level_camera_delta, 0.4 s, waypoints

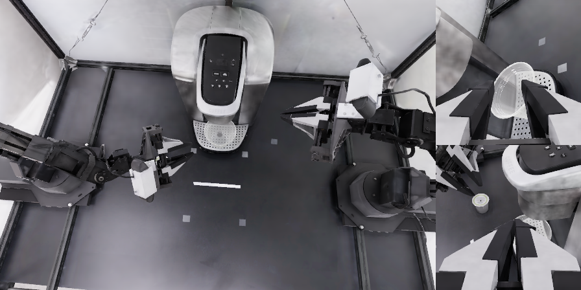R 137 445 230, -89 36 28, 31 0 95, 0. L -76 589 216, 90 25 35, 9 69 -72, 23. Camera 786, 0 93 36, 100 0 0

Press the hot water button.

R456474568485514462500 L499445518551530494501
